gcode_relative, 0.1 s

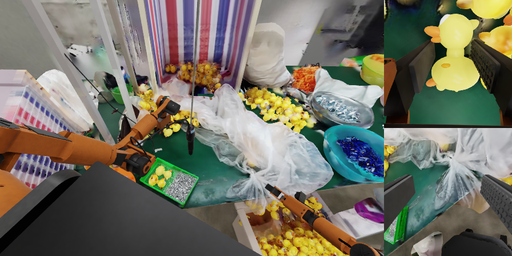R 455 -120 173, 56 47 -68, 7 -85 -53, 72. L 611 513 25, 22 20 -96, 96 -21 18, 42. Base. Head 29 48. Camera 49 29 865, 59 31 -75, 48 -88 1

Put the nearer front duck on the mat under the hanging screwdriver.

T1 G91 G1 X0.0 Y0.0 Z0.0 A0.0 B0.0 C0.0 S72.5
T2 G91 G1 X0.0 Y0.0 Z0.0 A0.0 B0.0 C0.0 S0.0
